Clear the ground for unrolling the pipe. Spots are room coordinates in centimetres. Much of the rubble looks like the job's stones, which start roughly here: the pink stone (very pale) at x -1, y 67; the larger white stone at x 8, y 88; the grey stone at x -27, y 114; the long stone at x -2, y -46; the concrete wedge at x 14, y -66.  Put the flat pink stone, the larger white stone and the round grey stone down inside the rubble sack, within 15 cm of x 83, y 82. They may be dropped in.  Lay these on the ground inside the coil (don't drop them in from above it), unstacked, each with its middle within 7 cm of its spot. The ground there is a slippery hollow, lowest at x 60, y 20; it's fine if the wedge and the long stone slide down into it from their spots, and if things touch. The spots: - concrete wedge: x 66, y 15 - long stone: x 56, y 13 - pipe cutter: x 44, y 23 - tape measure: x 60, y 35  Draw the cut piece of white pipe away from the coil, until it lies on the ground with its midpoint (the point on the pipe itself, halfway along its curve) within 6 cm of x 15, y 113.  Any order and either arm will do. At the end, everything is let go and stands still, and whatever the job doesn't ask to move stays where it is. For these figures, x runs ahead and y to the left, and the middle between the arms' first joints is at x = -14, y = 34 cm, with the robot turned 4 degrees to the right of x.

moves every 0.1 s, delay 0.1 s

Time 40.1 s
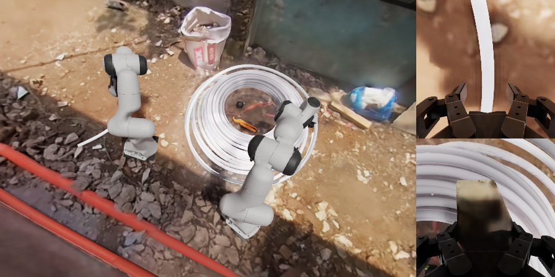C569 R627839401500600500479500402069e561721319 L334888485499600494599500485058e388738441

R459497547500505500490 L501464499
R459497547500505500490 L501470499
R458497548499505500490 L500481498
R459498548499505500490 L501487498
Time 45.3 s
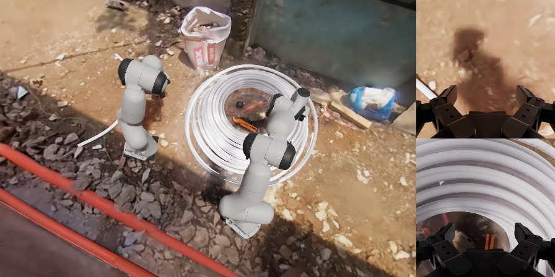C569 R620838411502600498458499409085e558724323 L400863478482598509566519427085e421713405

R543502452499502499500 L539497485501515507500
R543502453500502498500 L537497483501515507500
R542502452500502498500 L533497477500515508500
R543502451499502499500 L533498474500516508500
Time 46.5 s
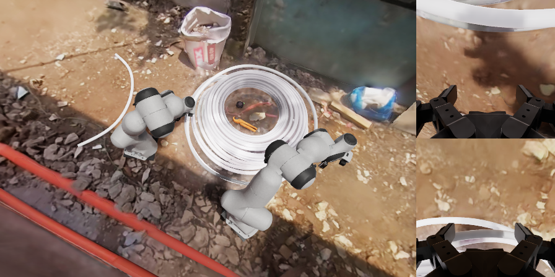C569 R675844343505600495447498415085e577721308 L436864437462589527489525404085e437716359

R526515444 L495506456499512508500
R525516443500502499500 L495506457498511507500
R522518442500502498500 L493507456498511507500
R518520442500502498500 L494507455497511507500
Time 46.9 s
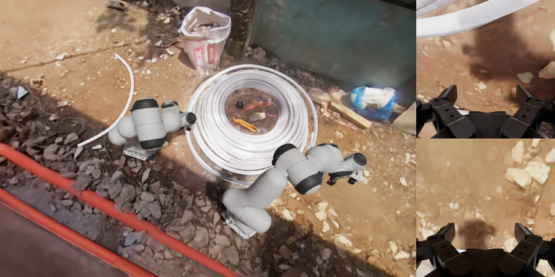C569 R686850318507600493444498417085e585723304 L434867418457585532469519407085e432716347

R515522443500502499500 L494507455498511508500
R515522441500502499500 L494507455498510508500
R515522441500502499500 L493509455497510508500
R515522443500502498500 L493510455497510508500
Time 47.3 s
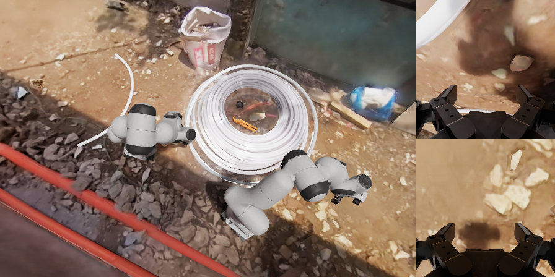C569 R692859292508599493441499419085e594727298 L431870399453581537451511413085e426715341

R515523444 L490514463497508507500
R515524443500501499500 L489518469498507506500
R515530449500502499500 L487521485498505505500
R515536456 L488522494499503503500
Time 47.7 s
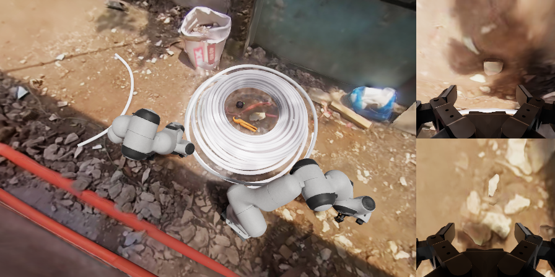C569 R697867270509599492439499421085e602733291 L427874385450577539441503419085e425717337

R511539474 L490520502
R509536485500500499500 L491518504
R507524497 L494513504
R504516500 L496509503
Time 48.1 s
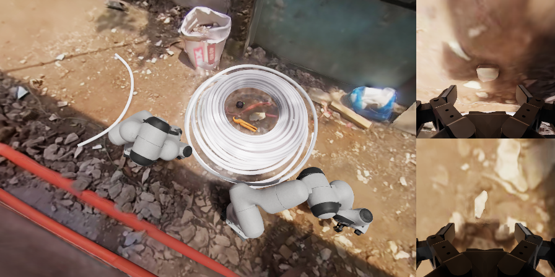C569 R701883256509599492438499422085e612745284 L422882385449576540439501421085e433724332

R502506500 L499504500
R502501499 L501502499
hold
hold
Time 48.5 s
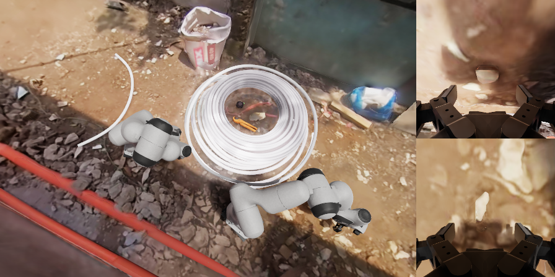C569 R702886256510599492438500422085e614748284 L421884386449576540439501421085e436727332

hold
hold
R502508498500501500487 L496507502499500501487
R505514496500502500487 L492513505499500501487
R509523495499502499491 L489519508499499500491
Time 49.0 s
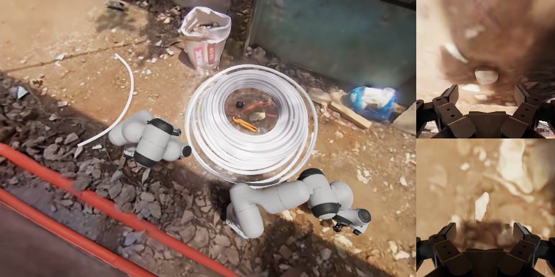C569 R702887256510599492437500422081e614749284 L420885386449576540439500421080e437727332

R511526495499503499500 L489520508
R507523497 L491516506
R505517498 L494512505
R503511499 L495509503
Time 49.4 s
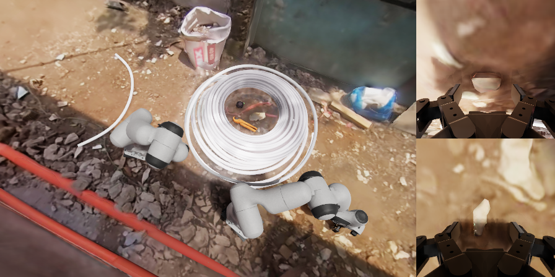C569 R705898254510599490435499424072e618759283 L415893389448576539439499421072e447738333

R503510499 L494509503
R502511499 L495509504
R503510499 L496508504
R502505500 L499505501
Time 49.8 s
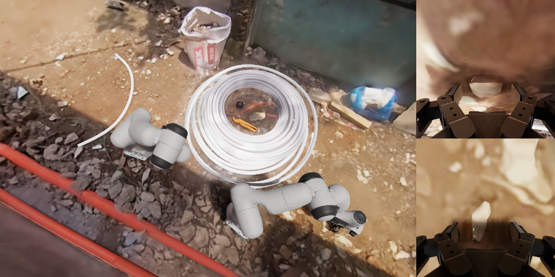C569 R706902253510599491435499424072e619762282 L413896391448576539439499421072e451743333

R502501500 L500501500
R501499500500500499460 L501500499500500500460
R501500500500500499460 L500500500500500500460
R500500500500500500460 L500500500500500500460
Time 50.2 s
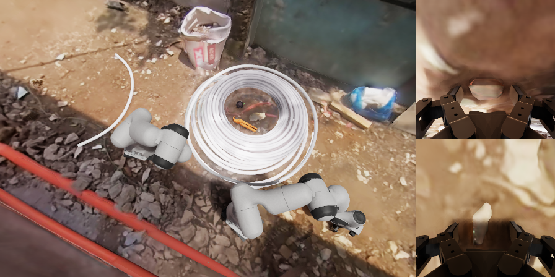C569 R706903253510599491435500424068e619764282 L412897391448576539439499421067e452744333

R500500500500500500460 L502500502500500499460
R500500500500500500460 L502498501500500499460
R500500500500500500460 L502497500500500500460e501504498
R500500500500500500468 L501498500500500500460e502505497
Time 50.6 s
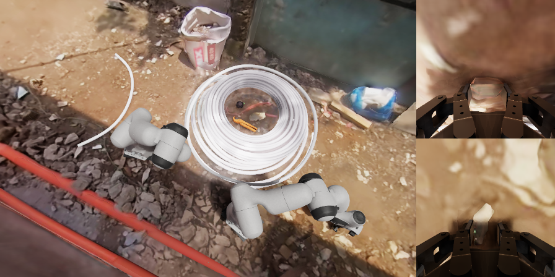C569 R706903253510599491435500424031e619764282 L413896391448577538439499421042e451743333

R500500500500500500470 L501498499500500500460e502505498
R500500500500500500470 Le503506499
R500500500500500500470 Le504506500
Le504506500
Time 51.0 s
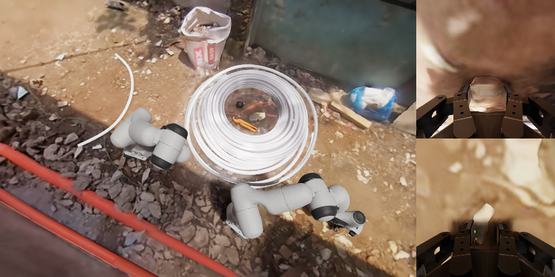C569 R706903253511599491435500424030e619764282 L413896391448577538439499421042e451743333

Le504506500
R499490501 L506493499501500499490
R498481502 L511488498
R495461504 L522477494502501497490
R492449506 L528471492503502496490
R489441516500497501490 L534463494504503496490
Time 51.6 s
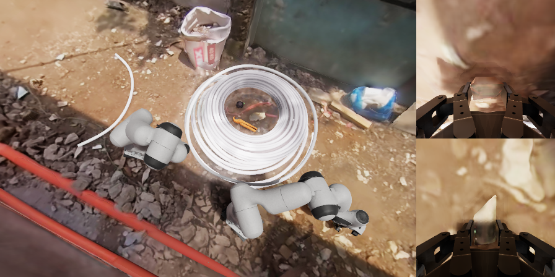C569 R706893254511599491435500424030e616755283 L420890389451578540439502421042e442734331

R487442525500495501490 L536460497504503496490
R485452539500492501490 L538461506503503496490
R483461546500490500490 L535463512501504497490
R483472554500487500490 L533466523501505497490
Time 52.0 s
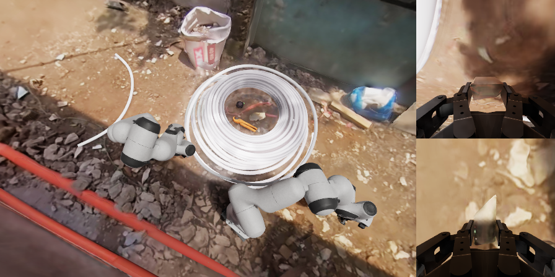C569 R701870268511599493443501418030e606736288 L435874388458579545436509424042e424720330

R483477555500486500490 L533467528500506497490
R485480556501486500490 L531468536499507497490
R485480557501486500490 L529470541498507498490
R484479556501486500490 L528471543498507498490
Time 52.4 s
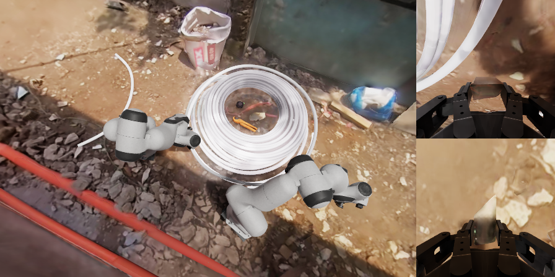C569 R695861289512599496460501409030e597728293 L447863399465581547430511429042e417714334

R484479557500486500490 L529472543498507498490
R482480557500486500490 L529471543499508498490
R481482557500486499490 L528471544499508498490
R479484556501486499490 L525472546499507497490
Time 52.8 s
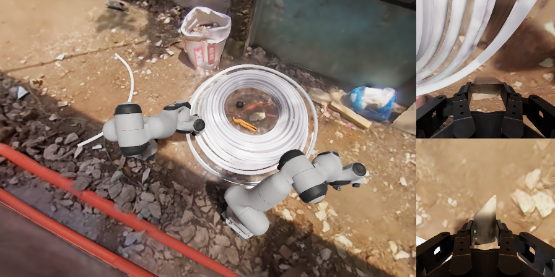C569 R687851318513599500484502401030e587721297 L460849419473584548423511437042e416711341

R478485556501486499490 L523472547498507497490
R476486555500486499490 L520473548498508498490
R474487555500486499490 L519473548499508498490
R472489556501486498490 L516474550500508498490
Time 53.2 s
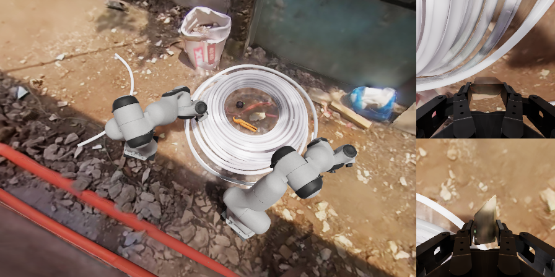C569 R677845342514599504506504400030e580718301 L469838439481586548417512446042e418708348

R471490554501486498490 L514474550499508498490
R469492553500485498490 L511475552499508498490
R468493553500485498490 L510475552499508498490
R468494552500486498490 L507476552500508498490
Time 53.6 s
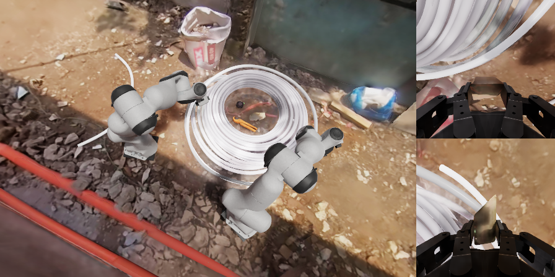C569 R664841366516598509529504404030e574717304 L473827460489587548411514456042e418706361

R467495552500487498490 L506475552500508497490
R465498551500487498490 L504477551500508497490
R464499551500486497490 L503478549500507498490
R465500551500486497490 L502483540501506499490
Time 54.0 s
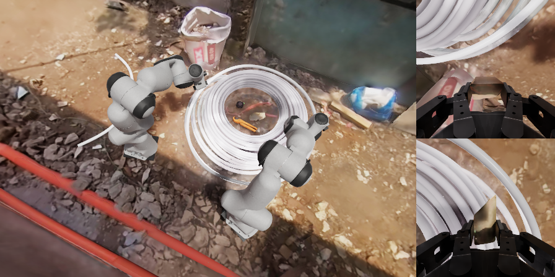C569 R648839389516598513549503413030e570717309 L474818482498587549408517466042e414703376

R465499552500487497490 L502486532501505499490
R465499552500487497490 L501487531500505499490
R464499551500486497490 L501484538500505499490
R464499551500486497490 L499480547501506499490
